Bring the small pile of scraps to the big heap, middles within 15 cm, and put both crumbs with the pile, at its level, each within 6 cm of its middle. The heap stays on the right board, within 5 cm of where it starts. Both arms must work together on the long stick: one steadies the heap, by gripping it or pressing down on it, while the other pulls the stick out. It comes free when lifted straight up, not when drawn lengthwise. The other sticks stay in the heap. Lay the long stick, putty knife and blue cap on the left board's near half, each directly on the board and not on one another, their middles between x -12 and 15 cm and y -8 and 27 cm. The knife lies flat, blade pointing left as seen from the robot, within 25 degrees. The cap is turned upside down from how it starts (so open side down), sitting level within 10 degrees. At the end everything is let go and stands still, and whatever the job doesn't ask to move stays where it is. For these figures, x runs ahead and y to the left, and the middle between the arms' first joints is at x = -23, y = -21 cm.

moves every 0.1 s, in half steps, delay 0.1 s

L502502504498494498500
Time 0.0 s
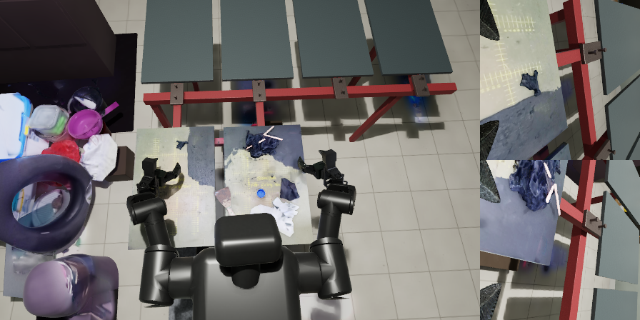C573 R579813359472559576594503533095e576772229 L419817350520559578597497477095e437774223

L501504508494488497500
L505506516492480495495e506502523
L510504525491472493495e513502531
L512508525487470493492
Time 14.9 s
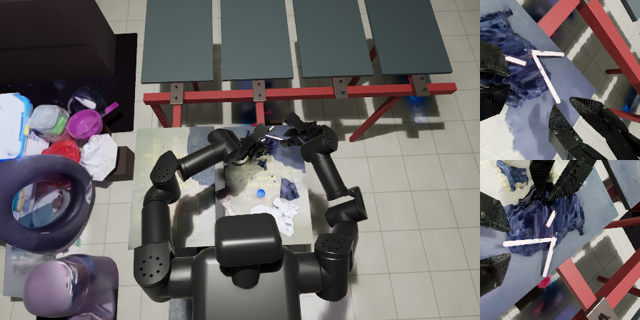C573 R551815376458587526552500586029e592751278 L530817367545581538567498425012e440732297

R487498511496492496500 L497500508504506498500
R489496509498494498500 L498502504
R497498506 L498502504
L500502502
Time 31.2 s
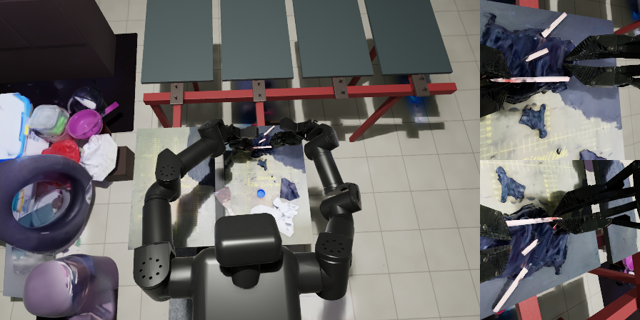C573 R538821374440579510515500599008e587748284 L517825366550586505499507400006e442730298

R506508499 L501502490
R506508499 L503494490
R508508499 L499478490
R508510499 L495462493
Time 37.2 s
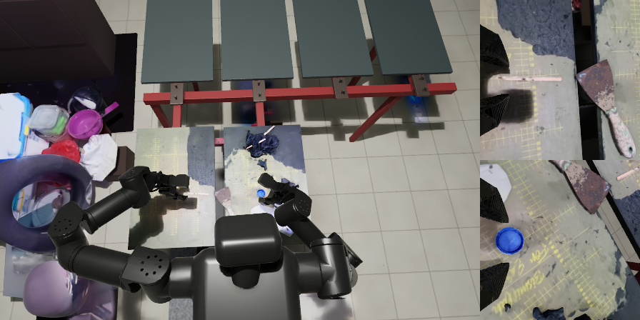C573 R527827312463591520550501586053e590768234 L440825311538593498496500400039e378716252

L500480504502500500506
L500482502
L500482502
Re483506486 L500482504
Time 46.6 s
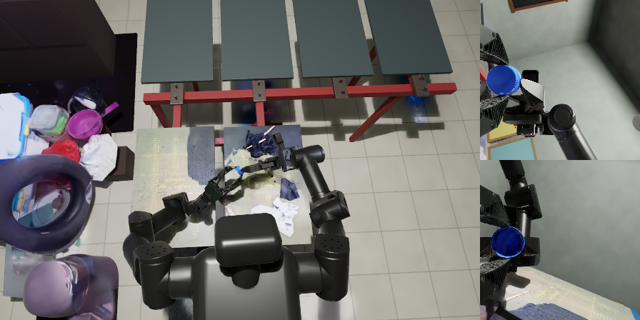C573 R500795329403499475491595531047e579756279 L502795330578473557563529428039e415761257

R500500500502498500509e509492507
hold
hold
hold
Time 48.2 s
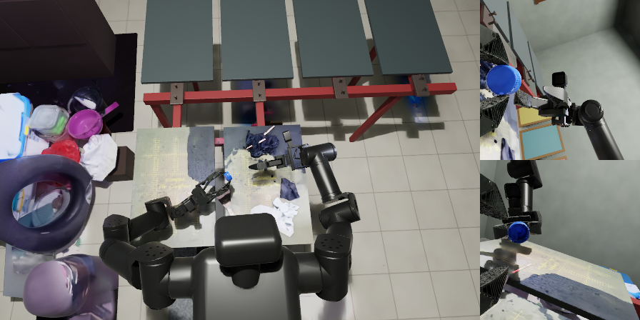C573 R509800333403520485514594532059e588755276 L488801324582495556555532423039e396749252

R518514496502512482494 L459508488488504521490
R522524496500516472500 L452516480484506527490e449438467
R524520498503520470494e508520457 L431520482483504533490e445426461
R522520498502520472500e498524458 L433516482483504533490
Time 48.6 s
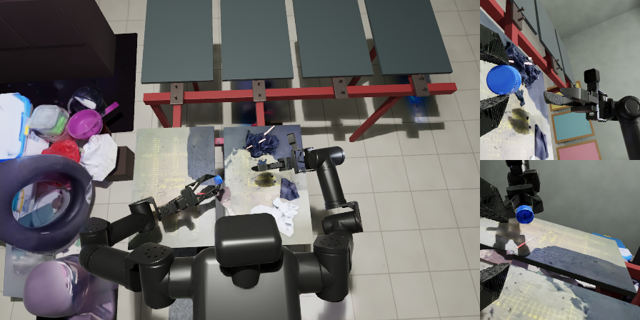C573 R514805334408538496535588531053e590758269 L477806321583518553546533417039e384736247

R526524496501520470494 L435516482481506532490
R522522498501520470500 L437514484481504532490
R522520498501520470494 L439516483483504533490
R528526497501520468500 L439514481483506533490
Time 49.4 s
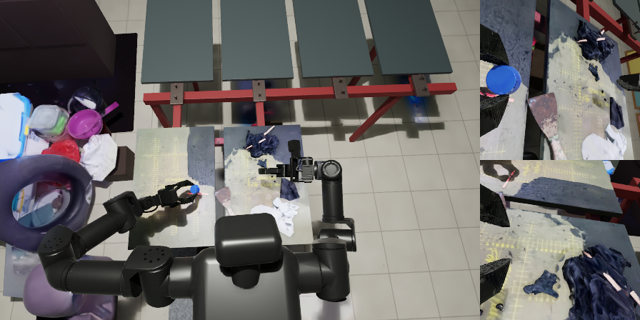C573 R526815335439576520579559516042e586766256 L450816312565568535525524406039e374713237

R523530490501518468494 L439514489485506533490
R521528488501516468500 L435516488483504533490
R517524491500516472495 L437516486483506533490
R513522493500514474500e514498483 L435516488483506533490
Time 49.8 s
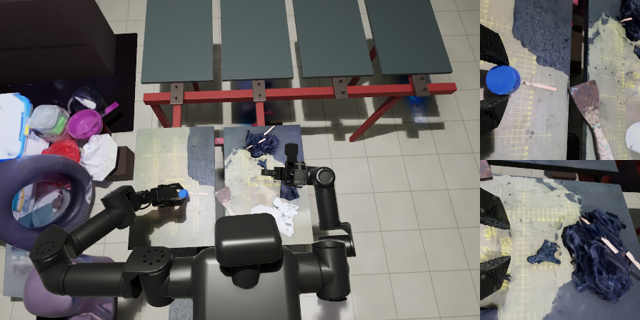C573 R532820335462588528592538504036e586767251 L436821308547586522516516403039e373709235

R507514495501508486500e529492493 L464506495490502517490
R513514491501506484500 L466508497492504517490
R520518496500512478500 L449520487486506527490
R510520495500512478495 L457526492486504527490
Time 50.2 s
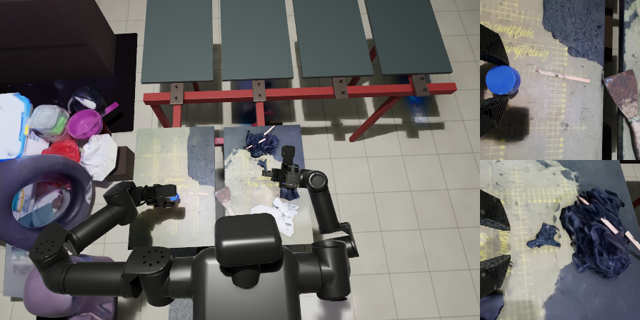C573 R536824334478592532597524496033e587767248 L424825305531595511511508401039e374710237

R509518495500510482495 L474530496488504521490
R507514495499510484494e502500498 L488536497490504517490
R508514497501510484500e508496501 L496540500491502513490
R512512497501506484500 L502530498493500507490
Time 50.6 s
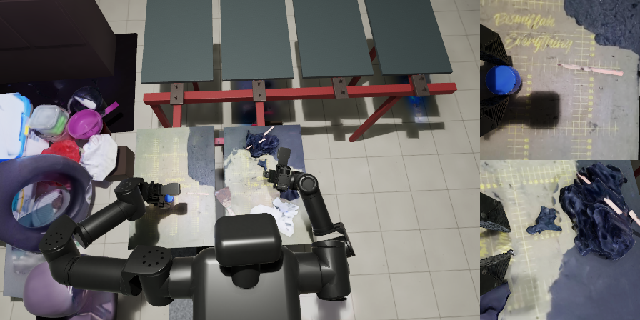C573 R538827334494594533599511487028e584769247 L419831304516599503508502400039e375715242

R510510499501504488500 L500520498e506522505
R506508501501504490500 L498510498500500502520e502514496
R504508498501504492500 L500508496500500500520
R500506500500504496500e509496507 L500504498500500500517
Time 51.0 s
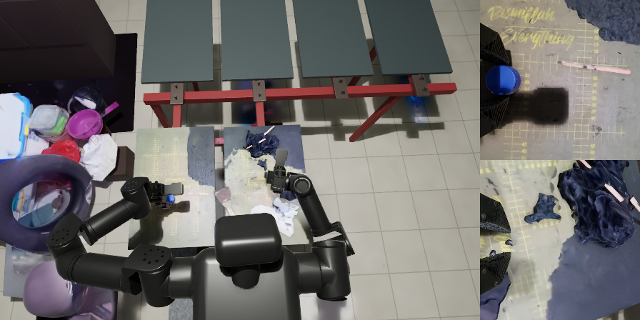C573 R541829334504594534599502484027e584769248 L419834304514599501508500400046e377719244

R502504498500504496500e513494507 L500500502500500500507
R504502500 L500488502
L498478502
L500466502
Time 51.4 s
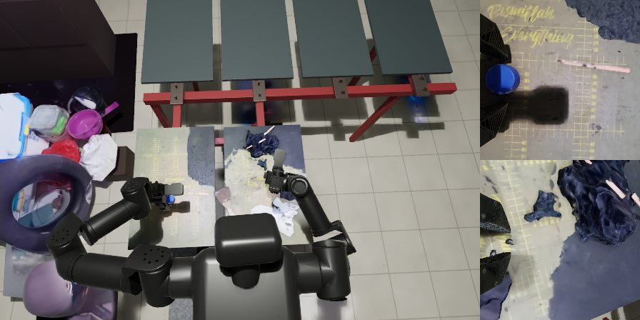C573 R541830334506594534598500482027e585768248 L419834303514599501508500400057e376719244

L500464504
Re514494505 L502466504
Re515494507 L500472502
L500484502
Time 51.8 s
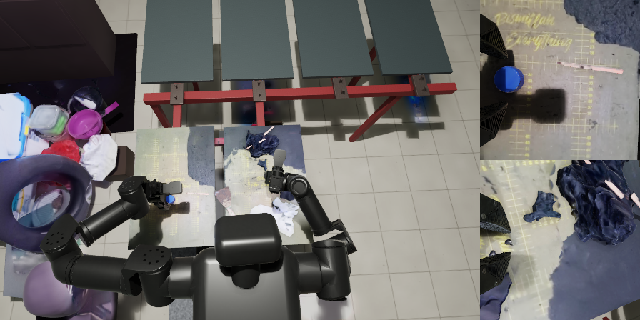C573 R541830334507594534598500481027e586768249 L419828303514599501508500400057e375716243

L500486502
L500484500
L500482502
L500484500
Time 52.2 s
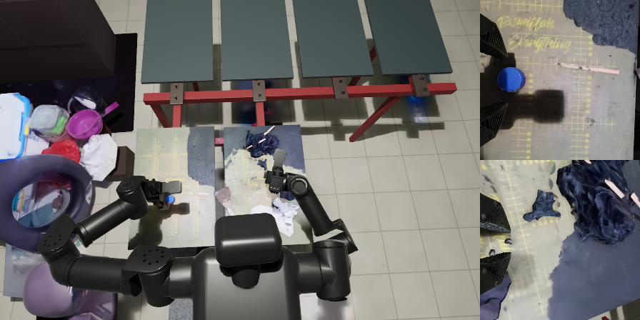C573 R541830334507594534598500482027e586767249 L419825304514599501508500400057e375714242

L500482500
L500486500
Re510494505 L500492502
Re510494505
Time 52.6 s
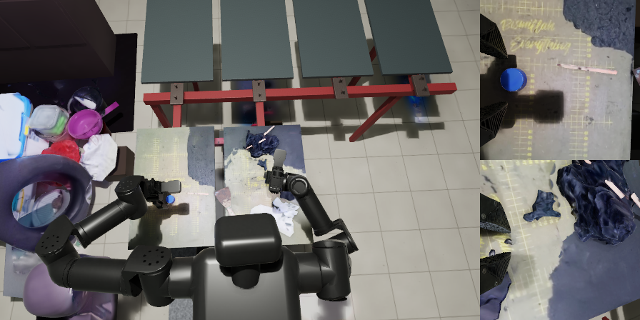C573 R541830334506594534598500482027e587767249 L419822304514599501508500400057e375713241

hold
hold
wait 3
R500506498
R500512498
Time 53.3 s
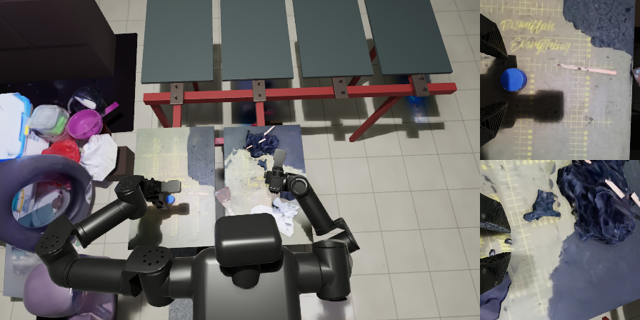C573 R541830334506594534598500482027e588767250 L419822304514599501508500400057e375713241

R500516498
R500518496
R498518496
R498518496
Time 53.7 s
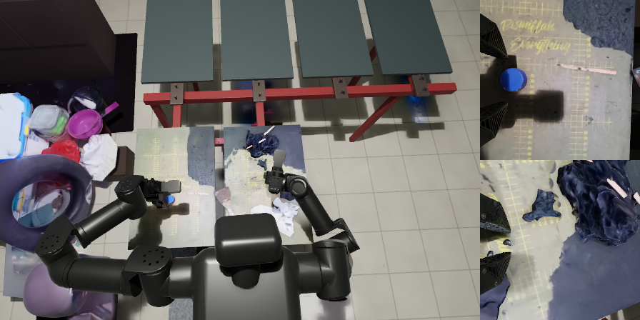C573 R541832334506594534598500482027e588767250 L419822304514599501508500400057e375713241

R498514496
R500512496
R500510496
R500512496
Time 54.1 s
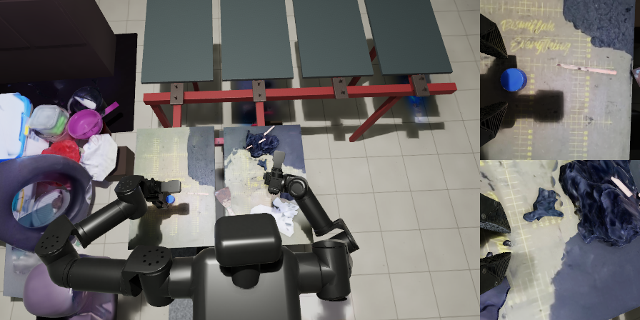C573 R540834334506594534598500482027e587767249 L419822304514599501508500400057e375713241

R500512498
R500512498
R500510498
R500510498
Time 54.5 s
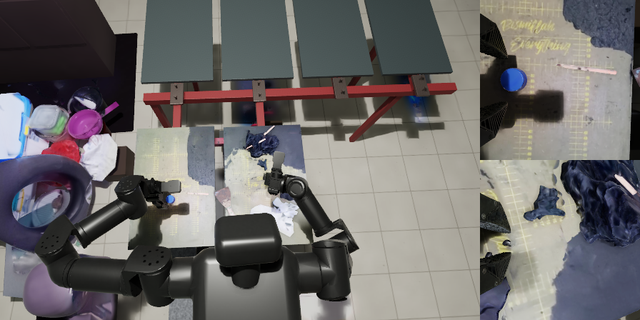C573 R540836334506594534598500482027e587767249 L419822304514599501508500400057e375713241

R500500500
R500500500
hold
hold
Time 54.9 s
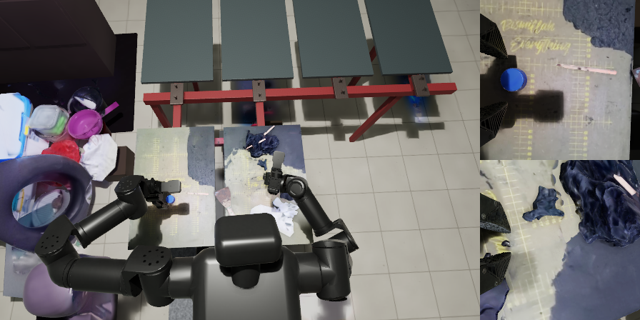C573 R540836334506594534598500482027e587767249 L419822304514599501508500400057e375713241

R500502498500500500474
R500502498500500500474
R502502498500500500482
R502504496500500500493
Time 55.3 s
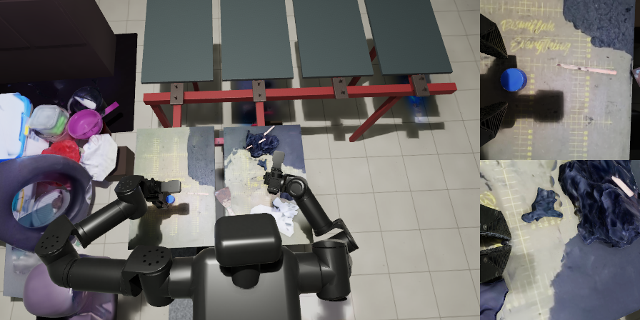C573 R540836335506594535598500482008e587767250 L419822304514599501508500400057e375713241

R502504498500500500493
R502504498500500500493
R502484496
R502464496
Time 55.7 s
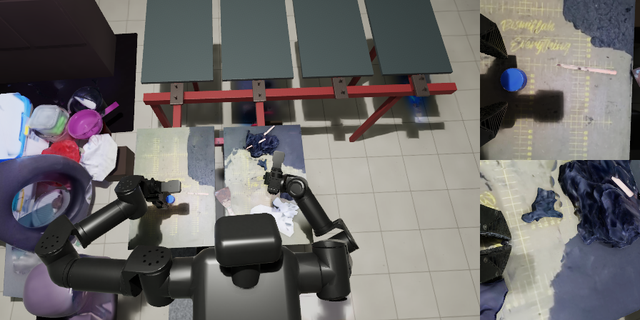C573 R540835334506594535598500482008e587767249 L419822304514599501508500400057e375713241

R500468502
R499486506
R502496504
R502496504
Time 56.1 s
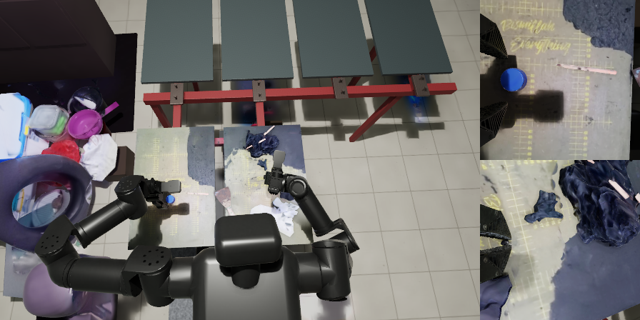C573 R540832334506594534598500482008e587767249 L419822304514599501508500400057e375713241

R500496504
R500496504
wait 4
R487498507
R475496514
R452496524
R437496531
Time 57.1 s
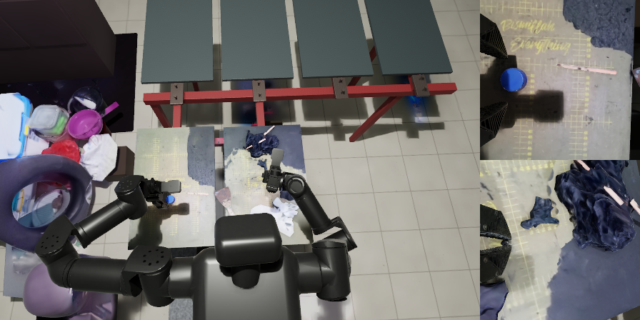C573 R537831336506594535598500482008e585767252 L419822304514599501508500400057e375713241

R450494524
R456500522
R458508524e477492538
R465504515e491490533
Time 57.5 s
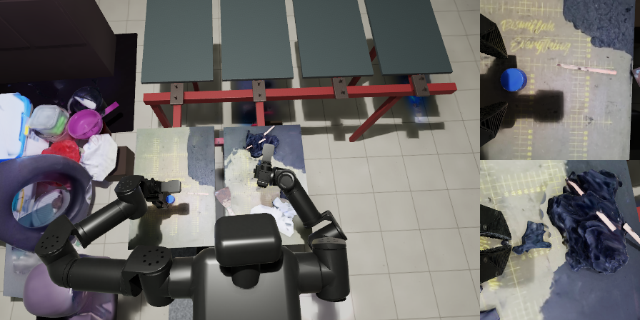C573 R528831341506594535598500481008e578768257 L419822304514599501508500400057e375713241

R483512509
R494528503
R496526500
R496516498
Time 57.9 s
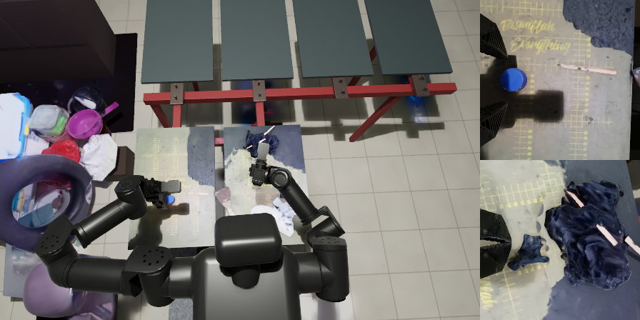C573 R524834343506594535598501482000e577767261 L419822304514599501508500400057e375713241

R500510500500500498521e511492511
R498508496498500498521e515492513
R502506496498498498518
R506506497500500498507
